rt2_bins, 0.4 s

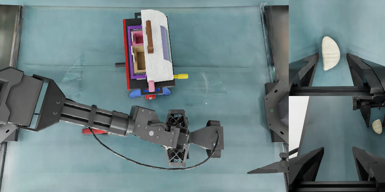R -202 -269 138, 0 89 -46, 100 0 -1, 44. L -79 -106 19, 8 -25 -97, -100 1 -8, 43. Camera -155 2 783, 26 0 -97, 1 -100 0

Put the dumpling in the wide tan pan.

0 128 128 128 128 128 128 79 128 128 128 128 128 128 80
